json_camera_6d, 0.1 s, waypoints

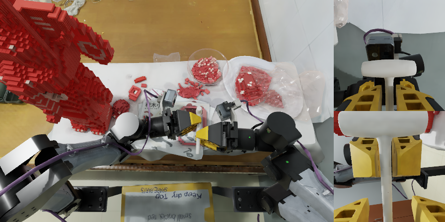R 89 68 532, -99 -5 14, 11 34 93, 39. L 81 26 545, 98 -17 -7, -13 -34 -93, 11. Camera 747, 0 -33 -94
{"right": {"position": [0.089, 0.068, 0.532], "rotation": [0.095, -0.939, 0.331, 0.115, 0.340, 0.933], "gripper": 0.039}, "left": {"position": [0.081, 0.026, 0.545], "rotation": [-0.132, -0.925, 0.356, -0.126, -0.341, -0.932], "gripper": 0.011}}

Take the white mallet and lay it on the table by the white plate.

{"right": {"position": [0.086, 0.060, 0.532], "rotation": [0.125, -0.943, 0.310, 0.114, 0.324, 0.939], "gripper": 0.040}, "left": {"position": [0.081, 0.026, 0.545], "rotation": [-0.134, -0.926, 0.352, -0.117, -0.338, -0.934], "gripper": 0.001}}
